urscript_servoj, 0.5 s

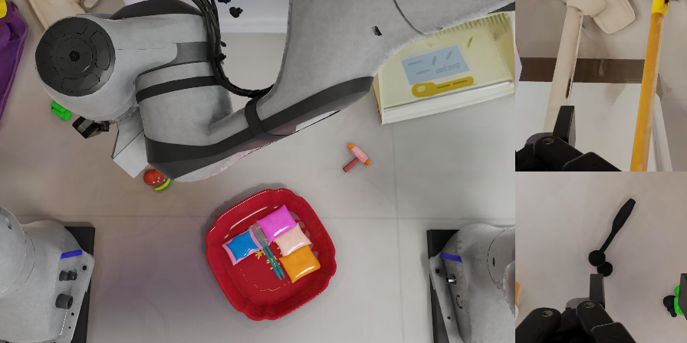R joints 24 29 48 -116 -48 141 56, 241 219 152, 21 18 -96, -72 69 -3, 52. L joints 4 -64 8 -160 3 127 5, 350 446 416, 51 0 -86, -2 100 -2, 89. Camera -13 -4 860, 21 1 -98, 1 -100 -1
servoj([0.4275, 0.5017, 0.8342, -2.0164, -0.8399, 2.4637, 0.9689]) # right
rq_move(106) # right
servoj([0.0629, -1.1101, 0.1442, -2.7910, 0.0548, 2.2105, 0.0930]) # left
rq_move(0) # left

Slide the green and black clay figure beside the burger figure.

servoj([0.6022, 0.7261, 0.7255, -1.7384, -0.9437, 2.4232, 0.9462]) # right
